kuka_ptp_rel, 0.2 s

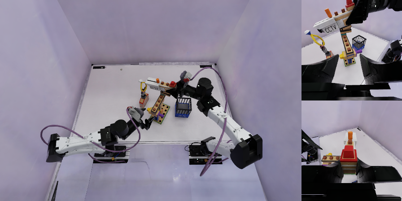R joints 22 64 50 10 -41 -3, 289 -68 299, 45 89 -7, 89 -45 0, 31. L joints -76 39 27 11 -31 0, 155 51 252, 71 -70 -1, -70 -71 -1, 70. Camera -178 27 953, 51 1 -86, 0 -100 -2

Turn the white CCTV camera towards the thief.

R: PTP_REL {A1 0.68, A2 2.03, A3 6.07, A4 -9.26, A5 1.07, A6 -3.59}
R: GRIP(0.0)
L: GRIP(70.6)
